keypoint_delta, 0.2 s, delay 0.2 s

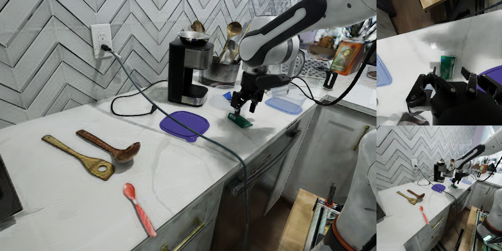R 250 430 803, 0 100 -1, -84 0 -55, 79. Camera 471, 4 53 85, 100 -7 0

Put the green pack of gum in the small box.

R506532488497500498504500504
